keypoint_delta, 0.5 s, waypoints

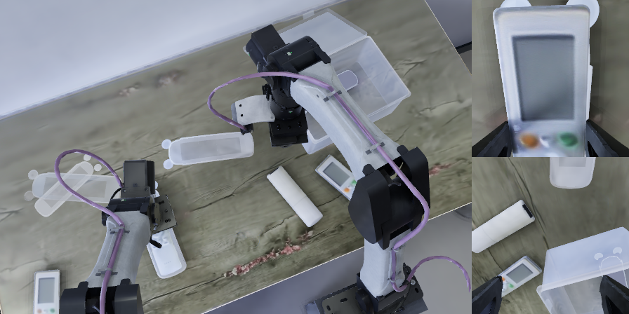R 92 878 358, 1 100 -2, -13 2 99, 73. L -181 1017 197, -5 99 16, 94 -1 35, 51. Camera 1047, 0 95 32, 100 0 0

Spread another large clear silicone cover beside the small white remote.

R471520502501500491498500509 L485457510522500514476501471
